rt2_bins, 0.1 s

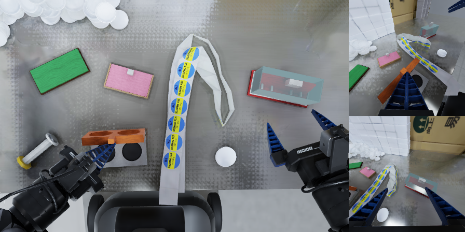R 337 -311 205, 78 22 -59, 27 -96 0, 101. L 283 96 120, 60 -65 -47, -73 -68 1, 0. Camera 315 -28 839, 6 -4 -100, -1 -100 4

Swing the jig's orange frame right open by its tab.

0 128 128 128 128 128 128 0 138 128 128 128 128 128 255
